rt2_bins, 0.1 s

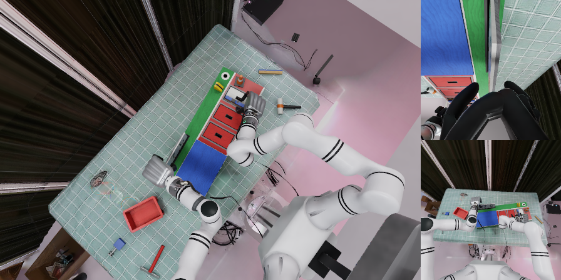R 458 -286 108, 70 11 -70, 16 -99 0, 30, tips -23 91 123, -43 114 150, -31 77 82, -45 76 74, -65 69 67. L 521 90 195, 14 -59 -80, 98 20 2, 33, tips 20 94 119, 46 120 144, 39 79 96, 49 70 65, 58 73 48. Camera 351 26 1123, 10 -11 -99, -77 -63 -1

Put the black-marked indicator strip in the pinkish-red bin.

0 129 128 126 128 128 128 189 128 128 128 128 128 128 128 128 128 128 128 128 128 128 128 128 128 129 128 128 128 150 128 128 128 128 128 128 128 128 128 128 128 128 128 128 128
